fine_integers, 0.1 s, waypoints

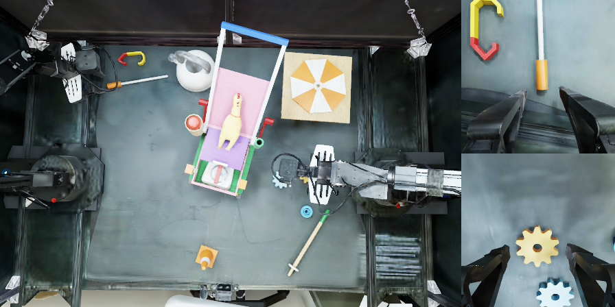R 19 -250 37, 0 -3 -100, -99 13 0, 59. L 281 372 43, 10 -45 -89, -98 -19 -1, 36. Camera 11 3 855, 8 -1 -100, 1 -100 2
1893,-25011,3738,20594,-23413,364,5930,28131,37187,4297,21585,-17762,5372,3647

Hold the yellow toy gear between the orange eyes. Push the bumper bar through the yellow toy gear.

1903,-25025,3738,20616,-23438,316,6040,28015,36345,3290,21430,-17702,5122,3596
